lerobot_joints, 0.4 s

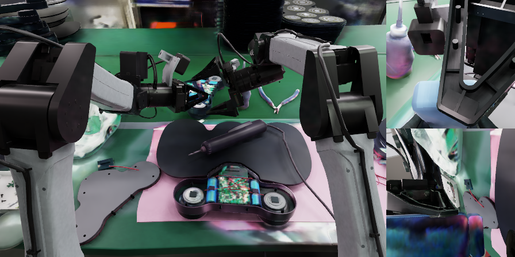R joints 9 139 124 -61 -68 25, 473 15 157, -6 93 -36, -15 -36 -92, 98. L joints -6 115 70 19 56 6, 480 25 155, 40 -88 -24, -85 -46 26, 29. Camera -116 13 541, 76 4 -64, 3 -100 -3
{"right_j1.pos": 9.0, "right_j2.pos": 138.9, "right_j3.pos": 124.5, "right_j4.pos": -61.2, "right_j5.pos": -68.3, "right_j6.pos": 25.3, "right_grip.pos": 99, "left_j1.pos": -6.5, "left_j2.pos": 114.7, "left_j3.pos": 70.2, "left_j4.pos": 19.0, "left_j5.pos": 56.3, "left_j6.pos": 6.1, "left_grip.pos": 29}

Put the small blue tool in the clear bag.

{"right_j1.pos": 3.3, "right_j2.pos": 144.5, "right_j3.pos": 140.5, "right_j4.pos": -83.0, "right_j5.pos": -65.6, "right_j6.pos": 5.0, "right_grip.pos": 99, "left_j1.pos": -0.2, "left_j2.pos": 108.2, "left_j3.pos": 68.8, "left_j4.pos": 4.2, "left_j5.pos": 54.9, "left_j6.pos": 9.4, "left_grip.pos": 13}
